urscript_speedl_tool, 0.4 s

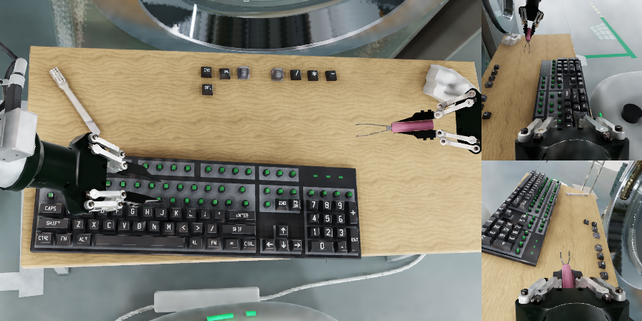R 398 780 319, -82 57 7, -13 -30 94, 14. L 34 735 192, 79 61 2, 2 0 -100, 23. Camera 1235, 19 94 30, 98 -19 0

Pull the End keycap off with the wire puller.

speedl(in_tool([0.150, -0.006, 0.036, 0.53, -0.56, -0.96]), a=5) # right
rq_move(255) # right
speedl(in_tool([0.034, 0.015, 0.120, 0.00, 0.00, 0.00]), a=5) # left
rq_move(194) # left
